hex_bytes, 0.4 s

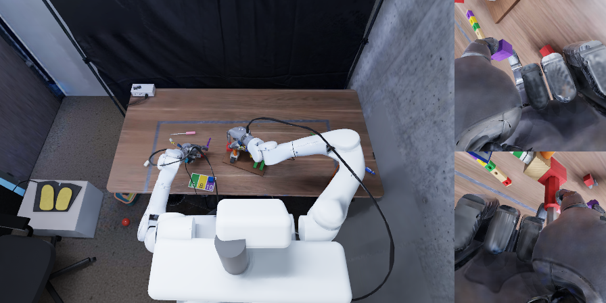R -18 1157 683, -28 96 5, 1 5 -100, 17, tips -49 -152 237, -46 -177 237, -25 -147 137, -3 -149 133, 15 -155 126. L -144 1212 683, 86 50 9, -49 80 34, 15, tips -68 154 225, -69 179 226, -35 153 129, -16 156 127, 5 164 120. Camera 1321, -2 88 48, 100 2 0

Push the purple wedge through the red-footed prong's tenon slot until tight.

800800800800800800FFF8008008008008008008008008008008008008008008009D3666995A1368C5E9FFF800800800800800800800800800800800800800800800
